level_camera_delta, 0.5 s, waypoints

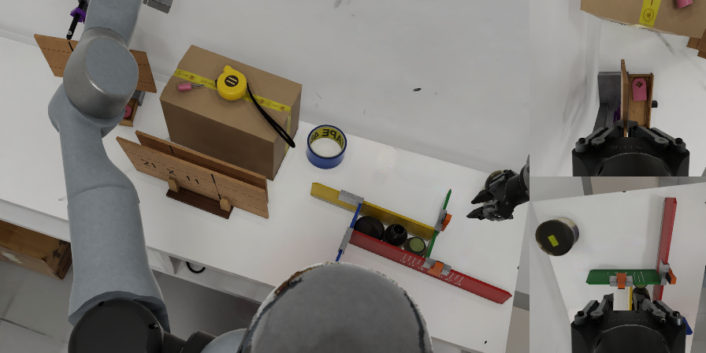R 404 1135 494, -30 94 14, -41 0 -91, 30. L -318 1109 853, -28 96 7, -20 1 -98, 7. Camera 1300, 0 90 44, 100 0 0

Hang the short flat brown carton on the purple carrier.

R500500500500500500501 L495499500500500500493
